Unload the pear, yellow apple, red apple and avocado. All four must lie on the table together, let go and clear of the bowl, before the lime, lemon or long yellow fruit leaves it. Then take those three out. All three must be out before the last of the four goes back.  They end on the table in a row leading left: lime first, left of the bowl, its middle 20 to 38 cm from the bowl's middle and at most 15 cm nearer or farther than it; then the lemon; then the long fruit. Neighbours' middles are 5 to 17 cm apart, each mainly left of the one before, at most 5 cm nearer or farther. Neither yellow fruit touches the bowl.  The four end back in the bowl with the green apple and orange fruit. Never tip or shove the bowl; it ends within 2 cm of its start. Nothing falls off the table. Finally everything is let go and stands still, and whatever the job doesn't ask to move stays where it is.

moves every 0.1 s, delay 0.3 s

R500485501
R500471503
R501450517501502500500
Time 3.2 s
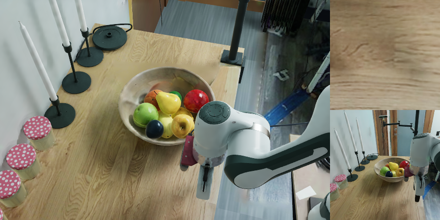C555 R530760368501600496520503598080e636644355

R501443530502503500500
R501446545502505500500
R500453549501505499500
R500459555501506499500
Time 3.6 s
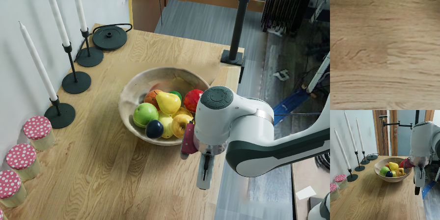C555 R530742375500600498523502597080e641644354

R499460556501506499500
R499462556501506500500
R499462556500506500500
R499463555500505499500
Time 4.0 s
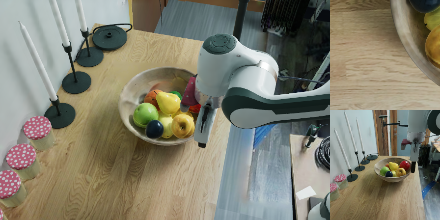C555 R530726395500600499531501595080e642644355

R499463554500504499500
R498473540
R500480528500501499500
R499492510
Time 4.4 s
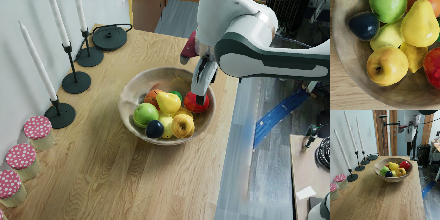C555 R530708422500600500540500591080e634644360

R499497503
hold
hold
hold
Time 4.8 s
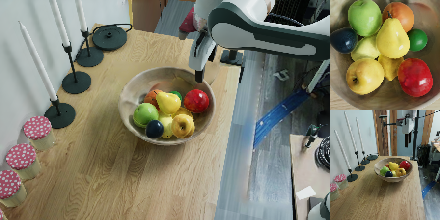C555 R530703429500600500541500591080e630644363

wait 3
R505515505500496500500
R509531509500491500500
R515553515500483501500
R517562518500476501500
R515552515500482501500
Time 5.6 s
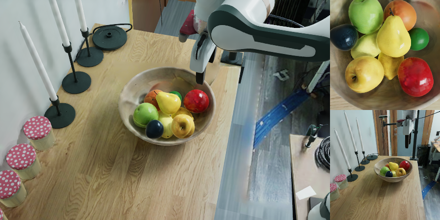C555 R531707430501600500537500593080e630644363

R510536511500489501500
R503513504500495500500
R501503502
R499498501
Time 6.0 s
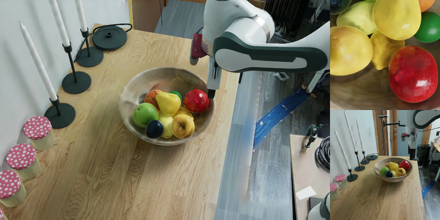C555 R537730437500600500508500600080e631644364

hold
hold
hold
hold
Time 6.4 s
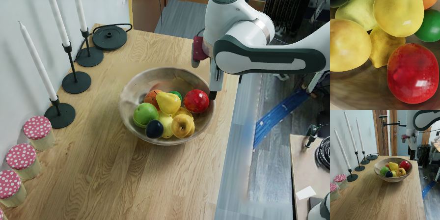C555 R538731437500600500508500600080e630644365

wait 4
R489511502
R478522503
R472531504
R475529504
R486524502
R492525500
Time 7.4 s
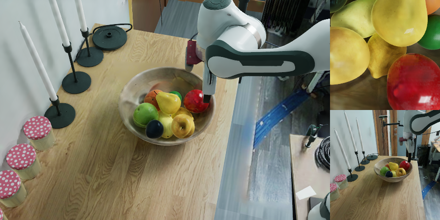C555 R532738438501600500508500600080e626645367

R497521500
R499516500
R500506500500500501460
R500503500500500501460
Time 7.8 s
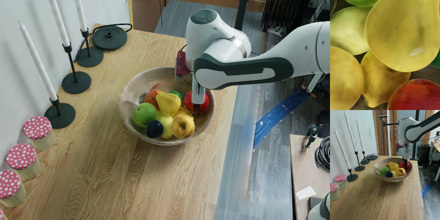C555 R527750439501600500508500600080e618647371

R500501500500500501460
R500500500500500501460
R500500500500500501460
R500500500500500501460
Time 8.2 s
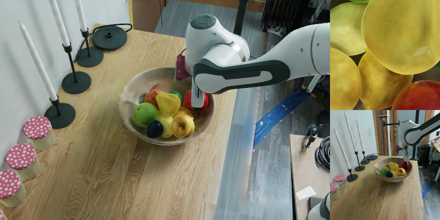C555 R527752439501600500508500600067e617647371

hold
hold
R500489499
R500477499
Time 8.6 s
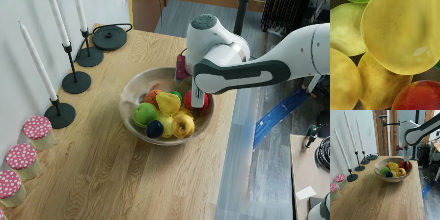C555 R526752439500600500508500600066e617647371

R497456497
R494446496
R474453485500501499490
R457466475
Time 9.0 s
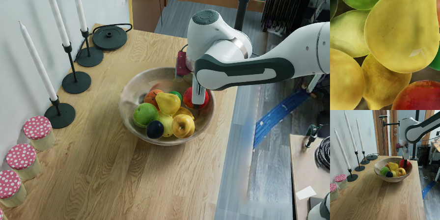C555 R526745439499600500508500600066e619646370

R443485467500502498490
R444492469499503499490
R445497470
R444498469500502499490
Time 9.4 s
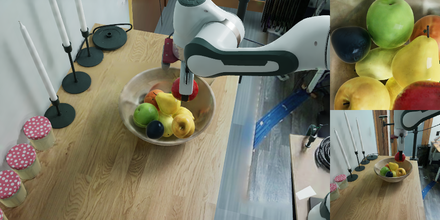C555 R510727428500600500509500600066e615647369

R443502468500503499490
R443503469
R446512471501502499490
R448520471501503499490
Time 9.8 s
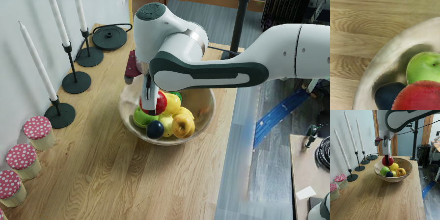C555 R489727416499600499512501599066e601653371

R456538477
R464548483
R479555492501502500490
R488557495
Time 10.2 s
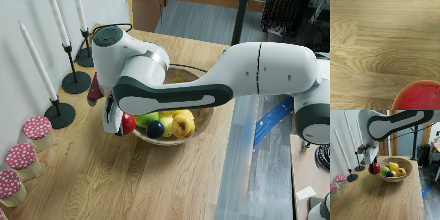C555 R465737401500600499514501599066e583665372

R496546499
R498534501
R499518501501501500514
R500512501500501500514
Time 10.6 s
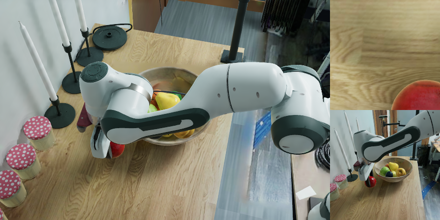C555 R459758398501600500516500599066e575672373

R499506501500500500511
R499503501
hold
hold
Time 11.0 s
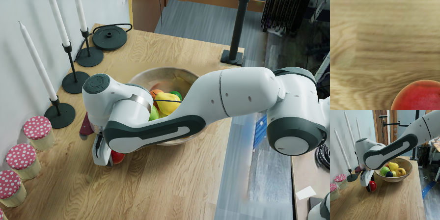C555 R459766398501600500517500599078e573674373

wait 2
R500487500
R500473500
R505450501
R508439503
R520440512500498500500
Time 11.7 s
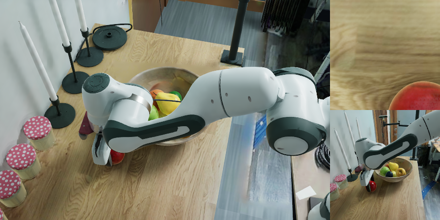C555 R458764398500600500516500599079e574674373

R530447519
R543463527500498500500
R550471529500497499500
R555484532
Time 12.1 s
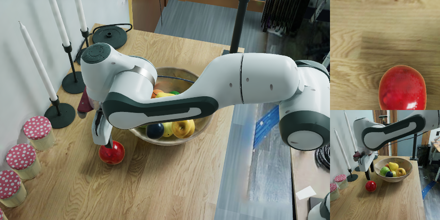C555 R463739402500600500515500599079e580667373

R555489533499498500500
R555494534500497501500
R555495533
R554499532500498500500
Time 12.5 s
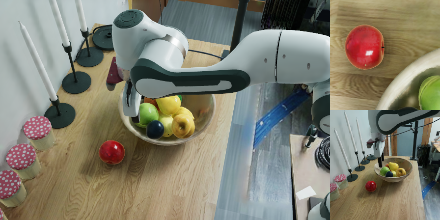C555 R487727417501600500512500599079e598654373

R552502531
R535509522
R521514512500499501500
R507511502
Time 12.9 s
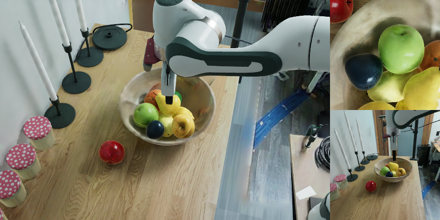C555 R508725430501600500509500600079e611649371

R503504502
R501497500
hold
hold
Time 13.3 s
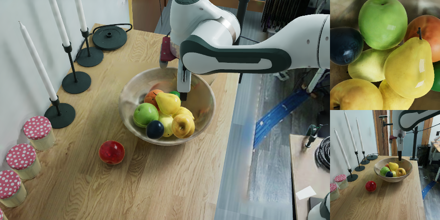C555 R516729435501600500508500600079e615647371

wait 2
R489512499
R477523500
R470533502
R474532503
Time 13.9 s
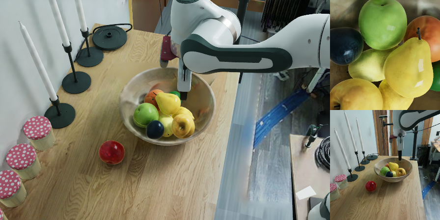C555 R515729435500600500508500600079e615647371

R485526502
R491525500
R496521500
R498517501
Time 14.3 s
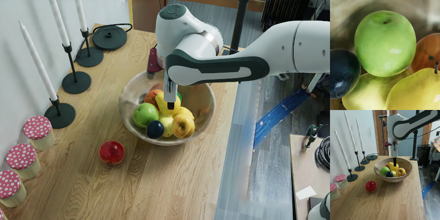C555 R505743435501600500508500600079e606651375

R499508501500500500460
R499503501500500500460
R499501501500500500460
R499501501500500500460
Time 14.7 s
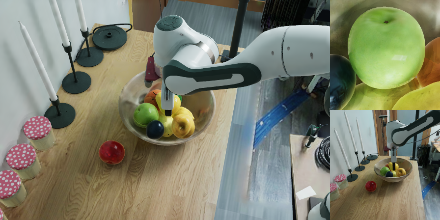C555 R504750435501600500508500600073e603652376

R499501501500500500460
R499501501500500500460
R499489501
R499477501
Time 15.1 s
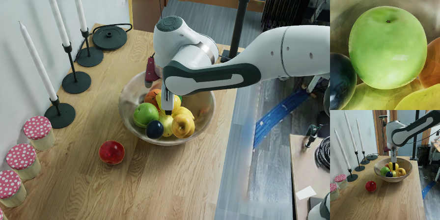C555 R504750435501600500508500600066e603652376

R497457489
R496448477
R488461455500501500490
R483480443501502500490
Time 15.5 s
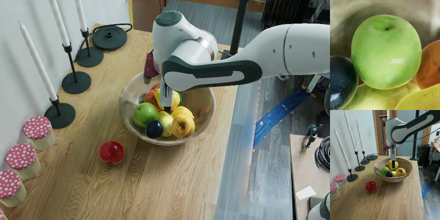C555 R503744435500600500508500600066e604652375

R480501436
R481506438501502500490
R483510440501503500490
R481511439
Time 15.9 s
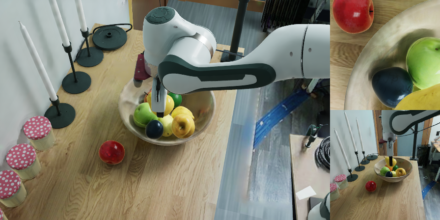C555 R497730415500600499509501600066e607650370

R480512438501502500490
R480512439500503500490
R480513441
R479513440501502500490
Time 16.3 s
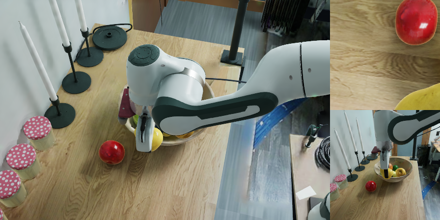C555 R489735387500600500511500599066e605650365

R479520442
R480525444501502500490
R483538454
R486546462
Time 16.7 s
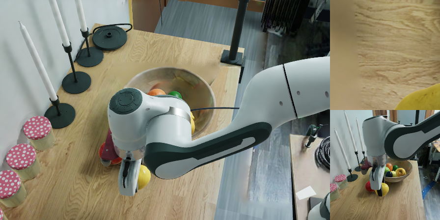C555 R479742357500600499514501599066e596653361

R492543481
R496534493501501501490
R500519502501501501514
R500513501501501500514
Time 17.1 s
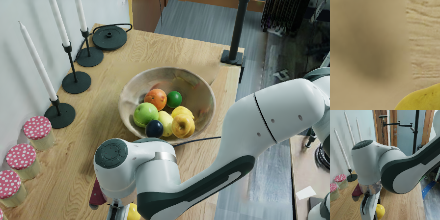C555 R474758341501600499515501599066e588659358

R500505500500500500511
hold
hold
hold
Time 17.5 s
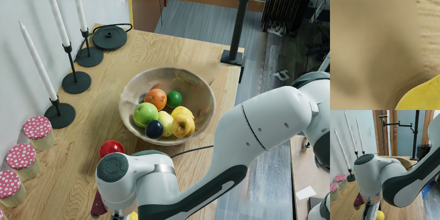C555 R473767340501600500516500599079e584661358

hold
hold
R503487503
R505474507
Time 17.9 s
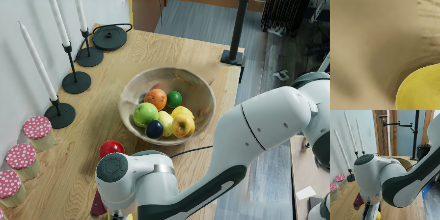C555 R473767340500600500516500599079e584661358

R520465527500509500500
R533468544500517500500
R540475554500524500500
R539478550500529500500
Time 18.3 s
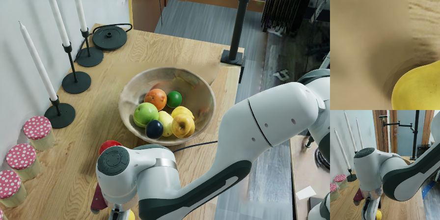C555 R476758345500600500522500598079e591657359

R537480549501532500500
R539480552500535500500
R539479552500535500500
R539479551500533500500
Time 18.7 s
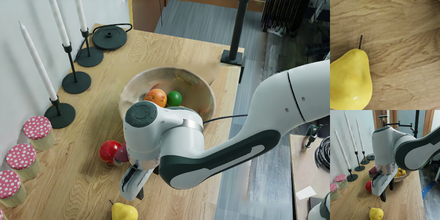C555 R493747368500600500561500579079e607649361

R536480549500529500500
R536481549500525500500
R527486537500517500500
R519490524500509500500
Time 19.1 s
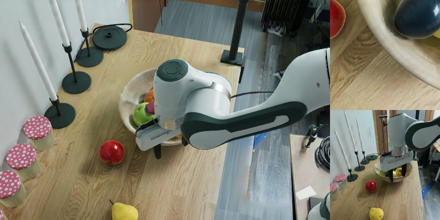C555 R509738391500600500592500539079e621645362

R507497508501504499500
R502499504
hold
hold
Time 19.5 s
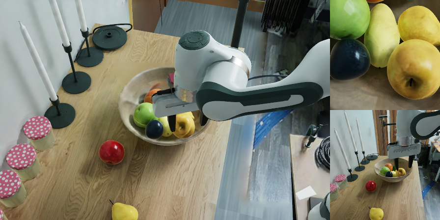C555 R518733402500600499597500523079e628644362

hold
hold
hold
hold
hold
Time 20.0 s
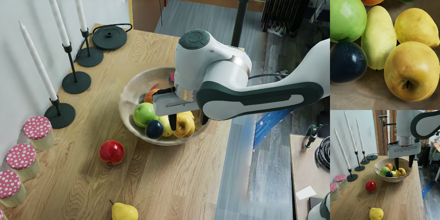C555 R518733403500600500597500522079e628644362

hold
R497511511500496500500
R494522523500492500500
R491531530499491501500
R492530526500491501500
R495526514500495501500
